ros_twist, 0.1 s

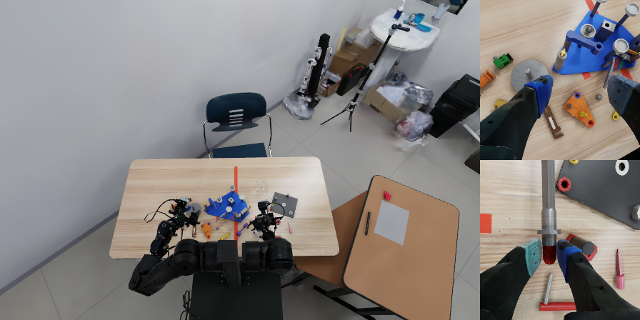R 275 -176 46, 43 -26 -86, 3 -95 30, 13. L 265 194 207, 66 -42 -62, -41 -90 17, 50. Camera -172 -30 1359, 53 0 -85, -1 -100 -1

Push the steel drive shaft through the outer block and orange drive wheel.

right_twist: {linear: {x: 0.002, y: 0.015, z: 0.061}, angular: {x: 0.04, y: -0.16, z: 0.08}}
right_gripper: {position: 0.000}
left_twist: {linear: {x: -0.006, y: -0.060, z: 0.009}, angular: {x: -0.20, y: 0.10, z: -0.09}}
left_gripper: {position: 0.036}
